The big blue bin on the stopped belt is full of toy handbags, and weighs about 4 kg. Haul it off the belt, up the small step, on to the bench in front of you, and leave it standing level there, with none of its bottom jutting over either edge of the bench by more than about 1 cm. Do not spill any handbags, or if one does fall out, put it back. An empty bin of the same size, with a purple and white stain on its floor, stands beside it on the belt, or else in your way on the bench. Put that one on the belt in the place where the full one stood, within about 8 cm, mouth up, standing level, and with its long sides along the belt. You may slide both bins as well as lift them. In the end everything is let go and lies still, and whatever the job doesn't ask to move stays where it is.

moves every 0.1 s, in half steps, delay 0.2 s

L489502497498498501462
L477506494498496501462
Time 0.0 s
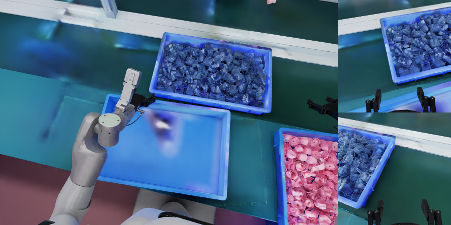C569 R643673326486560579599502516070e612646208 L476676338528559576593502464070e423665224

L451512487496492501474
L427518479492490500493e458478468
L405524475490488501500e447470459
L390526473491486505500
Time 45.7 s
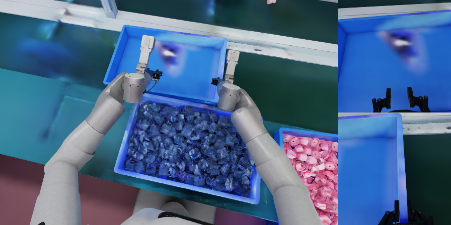C569 R563702366513571569598501480014e583644246 L483683367515571569598500479032e422652264

R633498476
R630496475
R630496475
R624496477
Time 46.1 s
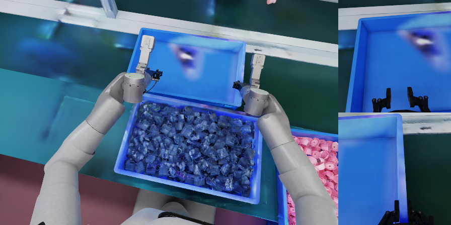C569 R586702361513571569598501480014e596643239 L483683367515571569598500479032e422652264

R621498478e536490473
R599502484e523494479
R579508484
R547506491
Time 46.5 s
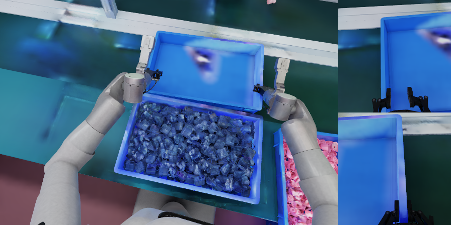C569 R607702357513571569598501480014e605641234 L483683367515571569598500479032e422652264

R532502495
R516500499499502498519
R515498500499500498519
R511496501501500498516
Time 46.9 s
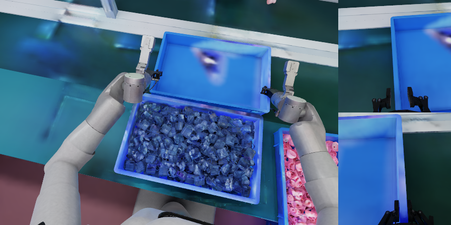C569 R614704355514571569598501479015e607640232 L483683367515571569598500479032e422652264

R504500499499500498505
hold
hold
hold
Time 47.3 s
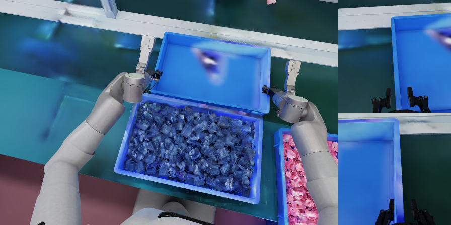C569 R616703355515571569598500479031e607639232 L483683367515571569598500479032e422652264

R498492494
R497482490
R496458478
R494440466
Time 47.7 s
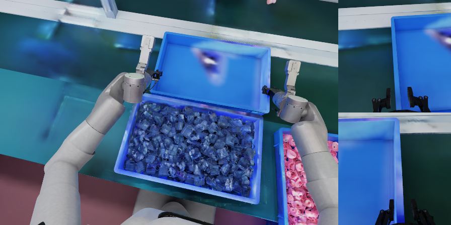C569 R615702355515571569598499479031e608639231 L483683367515571569598500479032e422652264

R494432458
R492434450
R495450460
R497468474
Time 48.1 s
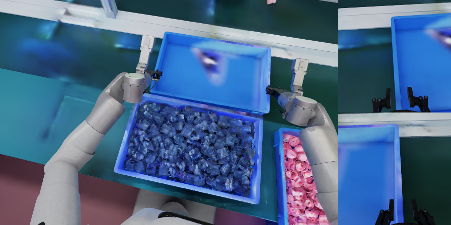C569 R614690348515571569598500479031e613639225 L483683367515571569598500479032e422652264

R498488486e500508485
R500496494e496508493
hold
R496500501
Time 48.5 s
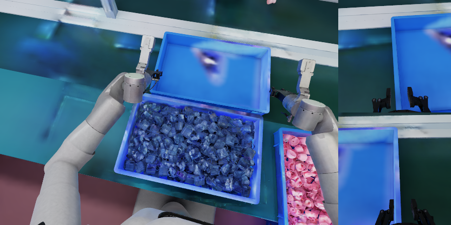C569 R614685343515571569598499479031e615639220 L483683367515571569598500479032e422652264

hold
hold
hold
hold
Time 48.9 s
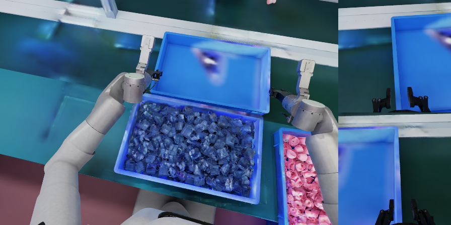C569 R613685343515571569598499479031e615639219 L483683367515571569598500479032e422652264

hold
hold
hold
hold
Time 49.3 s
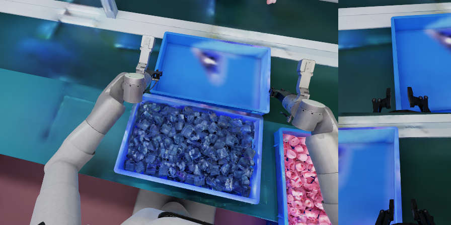C569 R613685343515571569598499479031e615639220 L483683367515571569598500479032e422652264

hold
hold
hold
hold
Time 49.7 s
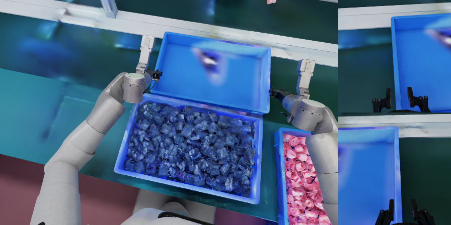C569 R613685343515571569598500479031e615639220 L483683367515571569598500479032e422652264

hold
hold
hold
hold
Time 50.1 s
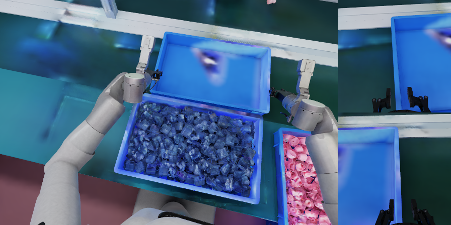C569 R613685343515571569598500479031e615639220 L483683367515571569598500479032e422652264

done
